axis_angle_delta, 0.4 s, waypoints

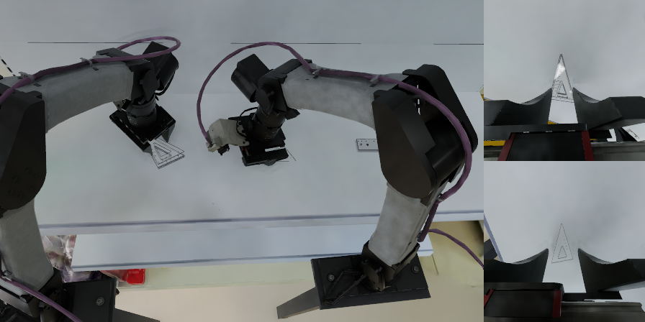R 291 -123 28, -2 21 -98, 97 23 3, 66. L 328 122 30, 17 13 -98, 67 -74 2, 45. Camera -82 3 713, 45 -9 -89, -10 -99 5

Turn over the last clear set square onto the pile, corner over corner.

right position: -0.6 -0.6 -1.8; rotation: -0.58 0.81 -0.13 2.9; gripper: 5.5
left position: -0.1 0.1 -0.4; rotation: 0.15 0.47 -0.87 1.4; gripper: 4.0
